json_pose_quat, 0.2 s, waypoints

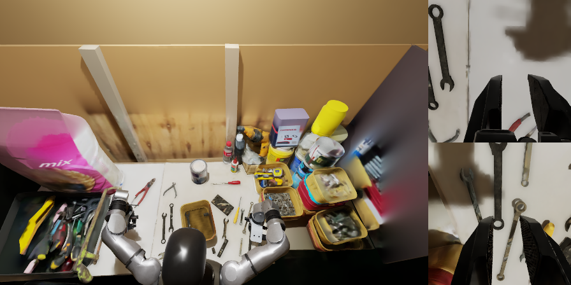R 204 -263 119, -18 2 -98, 17 99 -1, 22. L 210 327 130, -16 -5 -99, -18 98 -2, 22. Camera -50 -61 1051, 66 0 -75, 3 -100 2
{"right": {"position": [0.204, -0.263, 0.119], "rotation": [0.093, -0.084, -0.992, -0.004], "gripper": 0.022}, "left": {"position": [0.210, 0.327, 0.130], "rotation": [0.082, 0.088, -0.993, 0.016], "gripper": 0.022}}

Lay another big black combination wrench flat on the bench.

{"right": {"position": [0.204, -0.264, 0.119], "rotation": [0.093, -0.085, -0.992, -0.005], "gripper": 0.021}, "left": {"position": [0.206, 0.334, 0.131], "rotation": [0.085, 0.088, -0.992, 0.010], "gripper": 0.021}}
